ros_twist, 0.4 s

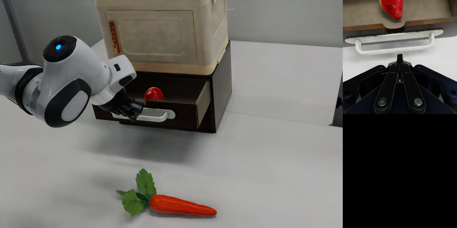R 706 -11 184, 55 6 -83, 13 -99 1, 0. Camera 59 -615 751, 67 50 -55, 52 -84 -12

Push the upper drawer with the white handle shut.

twist: {linear: {x: 0.112, y: 0.026, z: -0.030}, angular: {x: 0.01, y: -0.07, z: 0.00}}
gripper: {position: 0.000}
